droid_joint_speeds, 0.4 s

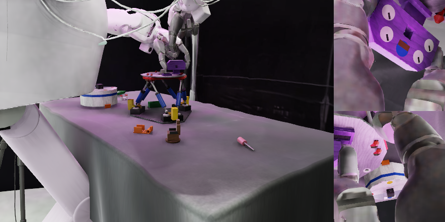R joints 105 -64 -8 115 -104 27 18, 384 -119 252, -4 6 -100, -72 -70 -2, 28, tips -50 -78 196, -47 -113 195, -27 -78 95, -8 -80 90, 11 -87 79. L joints 85 -37 -1 97 -84 14 -15, 446 -40 188, -14 -37 -92, 94 -34 -1, 63, tips -58 59 196, -60 138 197, -30 81 94, -8 84 90, 10 90 79. Camera -225 -891 267, 58 78 -22, 80 -60 0

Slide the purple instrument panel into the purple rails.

[0.00, 0.00, 0.00, 0.00, 0.00, 0.00, 0.00, 0.68, 0.000, 0.000, 0.000, 0.000, 0.000, 0.000, 0.000, 0.000, 0.000, 0.000, 0.000, 0.000, 0.000, 0.000, 0.000, -0.04, -0.02, -0.01, 0.03, -0.02, -0.06, -0.02, 0.79, 0.000, 0.000, 0.000, 0.000, 0.000, 0.000, 0.000, 0.000, 0.000, 0.000, 0.000, 0.000, 0.000, 0.000, 0.000]
